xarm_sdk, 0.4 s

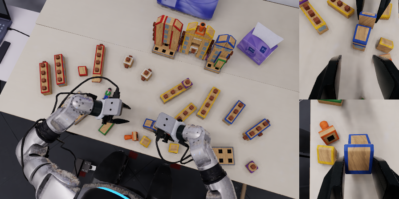R 271 12 71, -4 71 -70, 100 3 -3, 31. L 260 120 109, 29 -73 -62, -94 -34 -4, 40. Camera 137 -22 857, 26 12 -96, 43 -90 0
right.set_servo_cartesian([271.0, 11.9, 71.1, -177.6, -45.6, 90.0])
right.set_gripper_position(316)
left.set_servo_cartesian([260.4, 120.5, 108.9, -176.0, -51.5, -73.3])
left.set_gripper_position(407)

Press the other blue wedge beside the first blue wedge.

right.set_servo_cartesian([274.4, 10.3, 65.5, -178.9, -44.5, 91.0])
right.set_gripper_position(0)
left.set_servo_cartesian([260.5, 120.5, 108.9, -176.0, -51.5, -73.3])
left.set_gripper_position(408)
